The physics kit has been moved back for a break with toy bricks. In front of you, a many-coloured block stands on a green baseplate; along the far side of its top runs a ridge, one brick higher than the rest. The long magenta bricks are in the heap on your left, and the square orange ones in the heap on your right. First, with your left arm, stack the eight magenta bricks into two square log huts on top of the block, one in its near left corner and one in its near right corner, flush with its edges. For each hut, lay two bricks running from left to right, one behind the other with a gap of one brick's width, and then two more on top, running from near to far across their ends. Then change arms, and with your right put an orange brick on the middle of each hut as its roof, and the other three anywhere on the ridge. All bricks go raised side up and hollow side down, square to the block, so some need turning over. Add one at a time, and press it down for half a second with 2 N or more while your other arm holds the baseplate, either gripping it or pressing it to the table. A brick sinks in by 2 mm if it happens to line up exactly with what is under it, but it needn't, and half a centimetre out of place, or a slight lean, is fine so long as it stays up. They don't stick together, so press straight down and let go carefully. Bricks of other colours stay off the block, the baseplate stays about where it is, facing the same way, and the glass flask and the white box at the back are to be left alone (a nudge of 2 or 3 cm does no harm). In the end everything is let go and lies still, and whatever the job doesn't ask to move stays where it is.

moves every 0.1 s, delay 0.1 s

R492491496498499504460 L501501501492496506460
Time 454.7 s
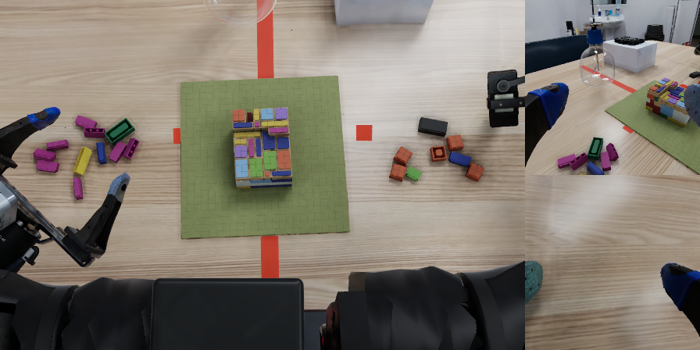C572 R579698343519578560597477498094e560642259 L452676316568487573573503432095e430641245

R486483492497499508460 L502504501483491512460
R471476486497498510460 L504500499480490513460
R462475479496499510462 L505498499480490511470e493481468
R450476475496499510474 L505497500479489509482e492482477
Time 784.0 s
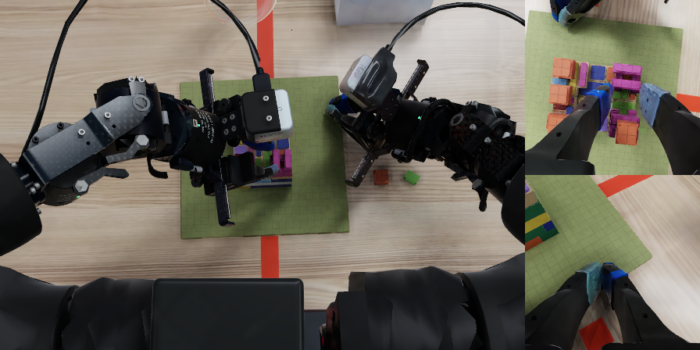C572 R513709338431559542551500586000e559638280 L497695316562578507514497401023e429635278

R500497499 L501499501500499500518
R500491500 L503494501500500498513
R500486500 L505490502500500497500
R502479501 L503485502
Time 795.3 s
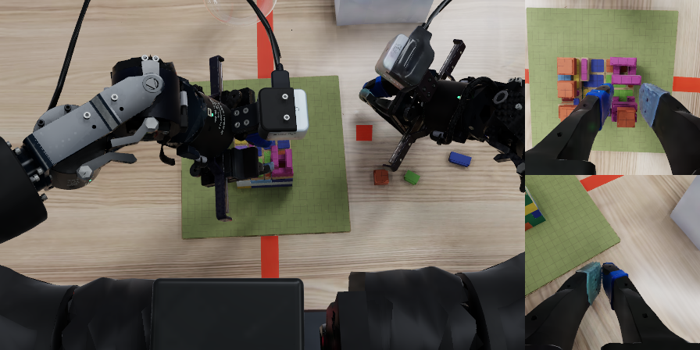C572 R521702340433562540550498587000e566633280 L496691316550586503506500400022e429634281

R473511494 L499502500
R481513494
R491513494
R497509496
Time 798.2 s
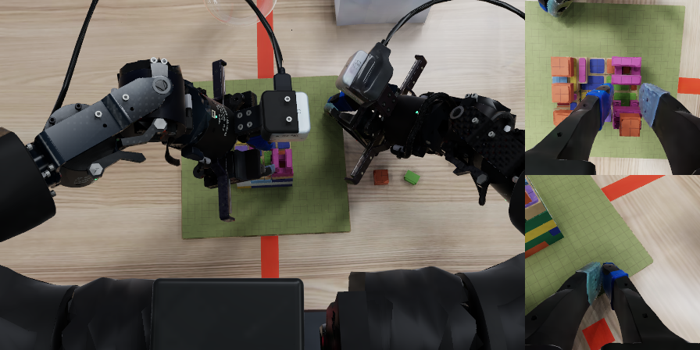C572 R512707338432561540550500587000e561636280 L496695316549587502506499400022e431634282

hold
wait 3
L500498500
L500497500
L500498501
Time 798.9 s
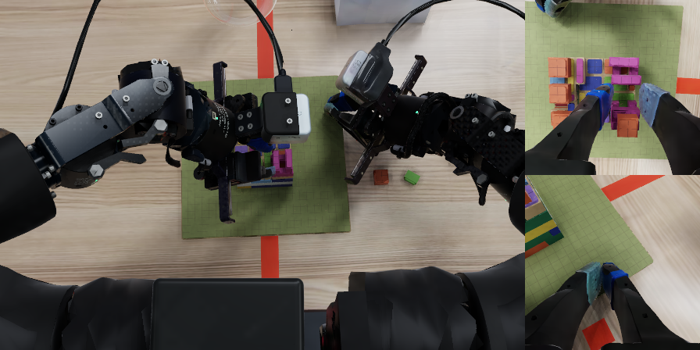C572 R512707338432561540550500587000e561636280 L496695316549587502506498400022e431634282

hold
L501499500
L502499500501500499490
L503499500
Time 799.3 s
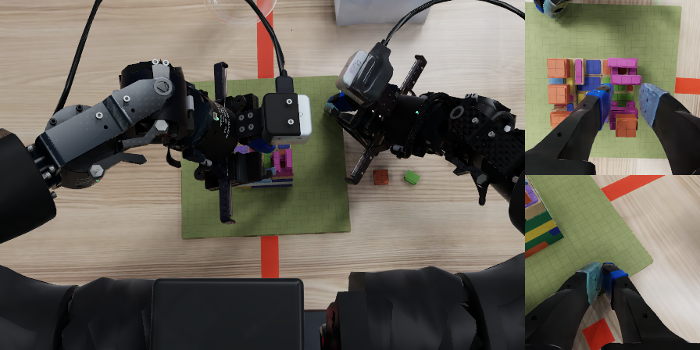C572 R512707338432561540550500587000e561636280 L497695315549587502506498400022e431634282

L502501500
hold
hold
hold
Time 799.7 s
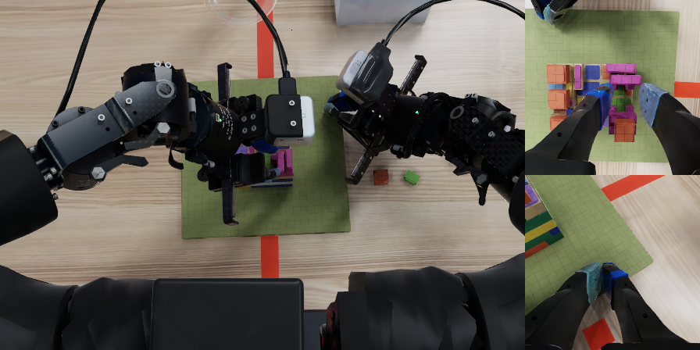C572 R512707338432561540550500587000e561636280 L498695315550586502505499400022e431635282

hold
L498501501
L497501502
L497501502
L498500502
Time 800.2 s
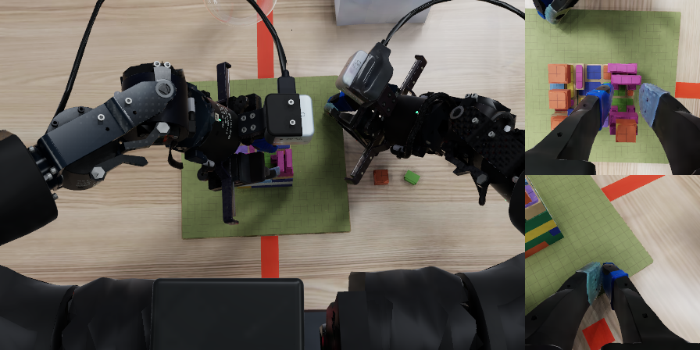C572 R512707338432561540550500587000e561636280 L497695316551586502506499400022e431635282

hold
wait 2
L497500501
L496501501
L496501501
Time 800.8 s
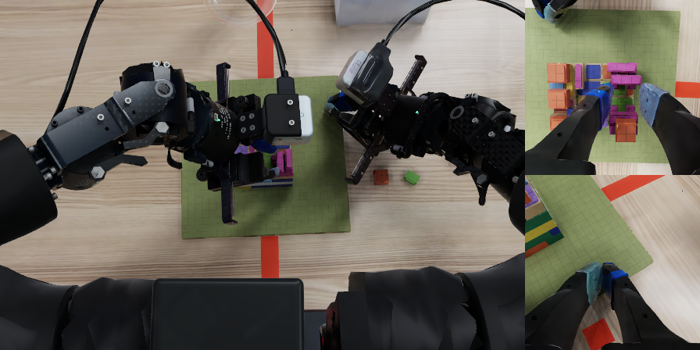C572 R512707338432561540550500587000e561636280 L497695315551586502506499400022e431634282

L497501501
hold
hold
hold
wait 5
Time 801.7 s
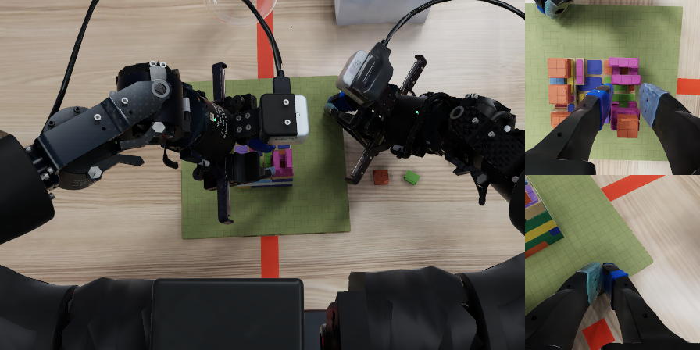C572 R512707338432561540550500587000e561636280 L496695316550586502506499400022e431634282

R501503500
R501507499
R501509498 L499502499500501501490
R502508497 L498503498499501502490
R502505498 L496504498499500503490
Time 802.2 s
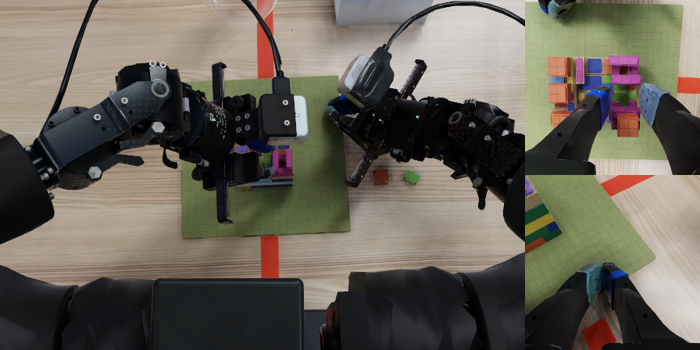C572 R512708337431560541551500586000e559637281 L496696316550587502505499400022e431634282

R502505497 L495505498500500503490
R502505497 L496505498
R502505497 L497504498
R502505497 L497503498
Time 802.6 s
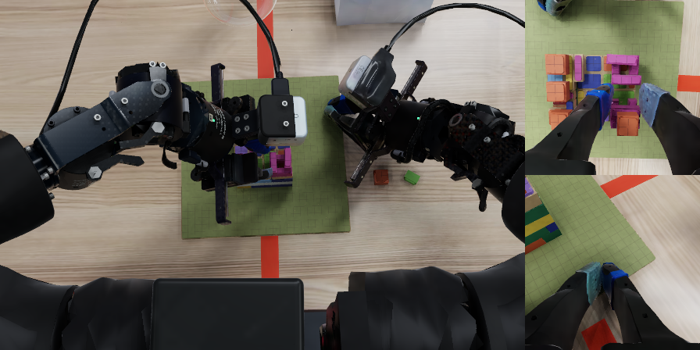C572 R512708338430559541551500586000e559637281 L496696316549587502505499400022e431634282

R502505497 L497503498
R502505497 L497503498
R502505497 L497503498
R502505497 L497503498
R502505497 L497503499
R502505497 L497503499
